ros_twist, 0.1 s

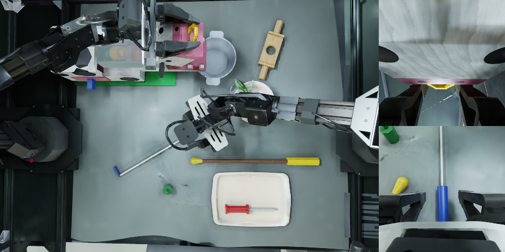R 15 43 38, -31 53 -79, 87 49 -1, 48. L 224 22 269, -1 -100 -9, 100 -1 -1, 39. Camera 9 3 859, 3 5 -100, 0 -100 -5

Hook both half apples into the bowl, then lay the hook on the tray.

right_twist: {linear: {x: -0.007, y: 0.011, z: -0.031}, angular: {x: 0.00, y: 0.00, z: 0.00}}
right_gripper: {position: 0.047}
left_twist: {linear: {x: 0.000, y: 0.000, z: 0.000}, angular: {x: 0.00, y: 0.00, z: 0.00}}
left_gripper: {position: 0.033}
